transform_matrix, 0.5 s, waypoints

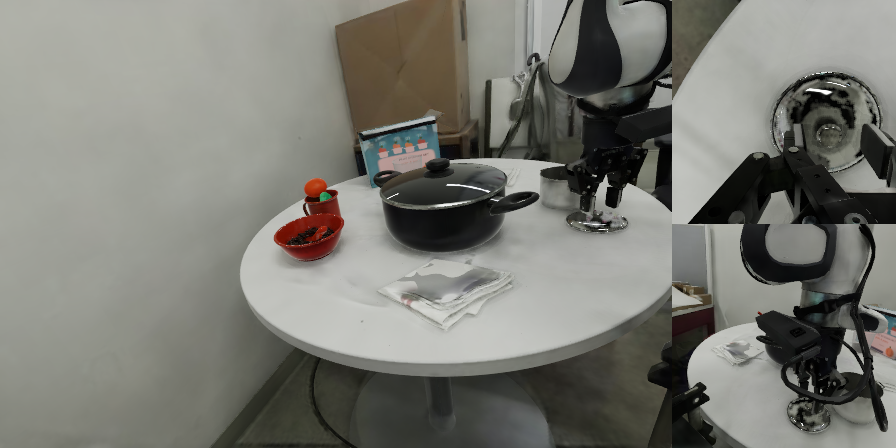R 378 -210 38, 0 0 -100, 47 88 0, 42. Camera 184 462 345, 79 -47 -40, -58 -79 -21
matrix: -0.884 0.467 -0.003 0.378 0.467 0.884 0.002 -0.210 0.004 0.000 -1.000 0.038; gripper: 0.042

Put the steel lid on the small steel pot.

matrix: -0.885 0.466 -0.002 0.380 0.466 0.885 0.001 -0.212 0.002 0.000 -1.000 0.022
